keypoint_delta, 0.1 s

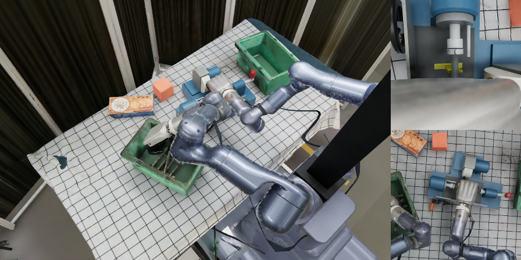R 85 962 768, -26 96 12, -47 -23 85, 29, tips -13 94 119, -28 118 143, -27 72 89, -41 85 76, -54 84 63. L -107 933 497, 24 97 -4, -95 24 18, 23, tips 0 99 111, 18 122 135, 22 85 85, 38 88 75, 62 88 84. Camera 1081, 0 85 53, 100 0 0

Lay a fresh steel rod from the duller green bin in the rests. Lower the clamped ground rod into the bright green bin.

R499506500497499505501501497t500499501 L500500500504499499496501501t500500500i500500500
